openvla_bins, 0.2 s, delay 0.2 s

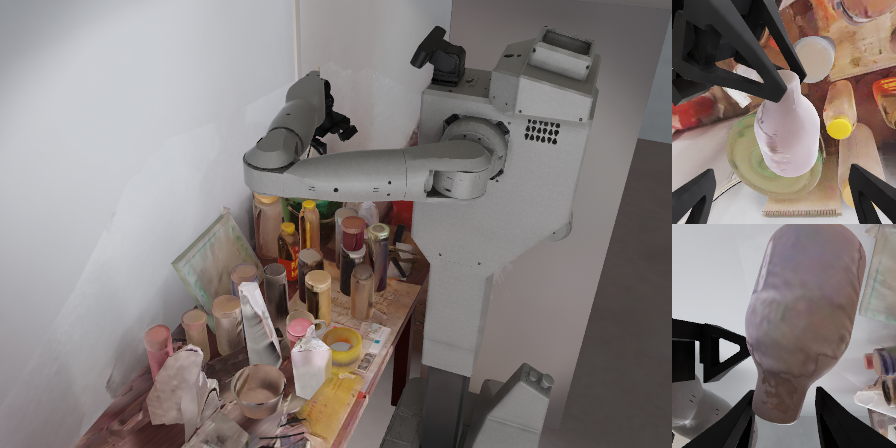R 38 -163 2009, -97 1 -25, -9 92 38, 37. L -10 -226 1988, 22 68 70, -66 63 -41, 83. Camera 1373, 0 -83 -56

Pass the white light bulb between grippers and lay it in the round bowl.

128 128 128 128 128 128 51 126 136 139 112 135 113 235
